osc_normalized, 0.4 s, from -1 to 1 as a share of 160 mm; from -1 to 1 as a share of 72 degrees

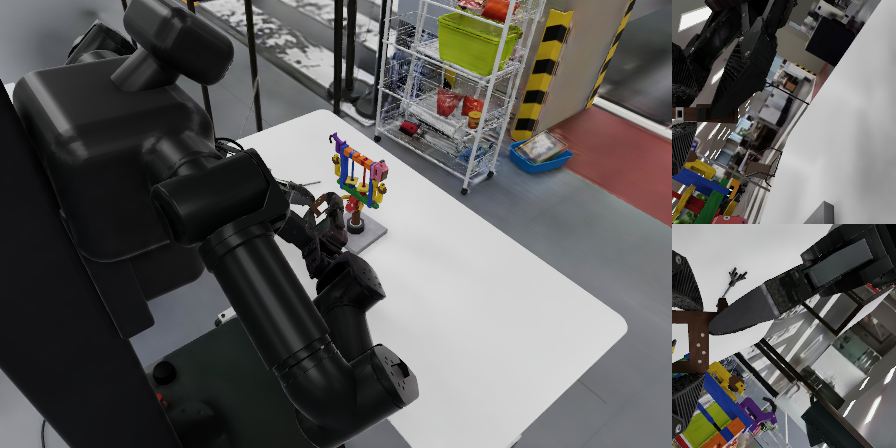R 328 -1 190, 51 85 -14, 67 -30 68, 49. L 314 20 193, 51 -85 -14, 71 52 -48, 20. Camera -163 -689 924, 45 57 -69, 79 -61 1

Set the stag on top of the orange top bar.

[0.000, 0.000, 0.000, 0.000, 0.000, 0.000, 0.85, 0.032, -0.056, -0.012, 0.000, 0.000, 0.000, 0.57]
